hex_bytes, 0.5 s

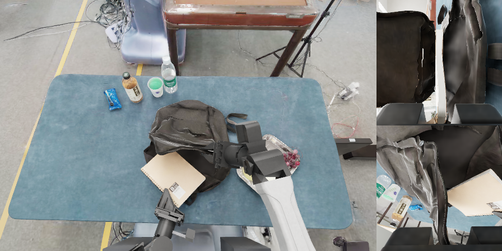R 39 630 179, -49 82 30, -15 26 -95, 11. L -92 775 66, 30 21 93, 0 98 -22, 6. Camera 885, -1 92 39, 100 1 0

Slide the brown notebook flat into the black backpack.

8027FB800807804808FFF7E6861AAF7CD99F885FFF
